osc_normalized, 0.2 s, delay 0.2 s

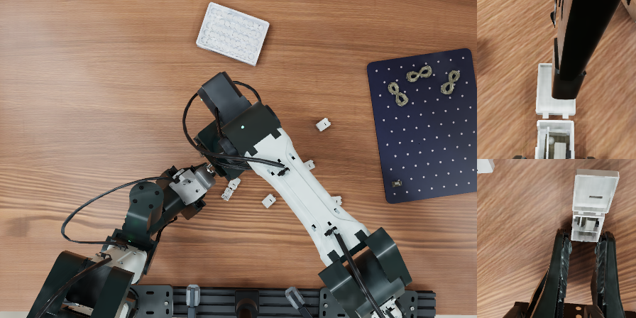R 292 79 73, -27 42 -87, -75 -65 -8, 28. L 265 91 15, 55 -62 -56, -75 -66 -1, 15. Camera 294 17 894, 0 1 -100, 2 -100 -1

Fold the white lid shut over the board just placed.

[0.002, 0.004, 0.072, 0.005, 0.008, 0.003, 0.42, 0.000, 0.000, 0.000, 0.000, 0.000, 0.000, 1.00]
